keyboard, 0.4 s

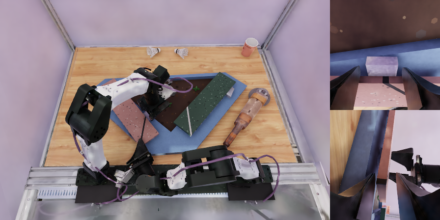R -102 778 240, -52 12 84, -7 -99 9, 30. L -70 775 392, 8 99 7, 62 0 -79, 62. Camera 838, 0 89 46, 100 0 0

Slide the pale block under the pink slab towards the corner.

R> f1 x30 L> a1 f4 x1
